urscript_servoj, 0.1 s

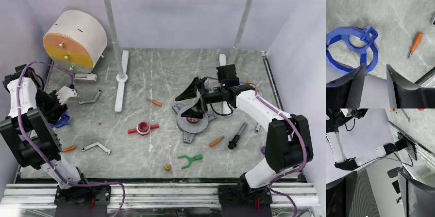R joints 15 92 61 -21 -63 63, 276 -57 210, 3 94 -35, -39 -31 -87, 69. L joints 28 95 78 -71 15 88, 273 437 115, 13 -23 -97, -87 -49 0, 36. Camera -175 42 954, 51 -4 -86, -1 -100 4
servoj([0.2640, 1.6011, 1.0702, -0.3748, -1.1081, 1.1064]) # right
rq_move(59) # right
servoj([0.4808, 1.6664, 1.3559, -1.2322, 0.2566, 1.5307]) # left
rq_move(154) # left

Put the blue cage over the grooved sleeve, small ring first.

rq_move(57) # right
servoj([0.4801, 1.6930, 1.3270, -1.1920, 0.2484, 1.5299]) # left
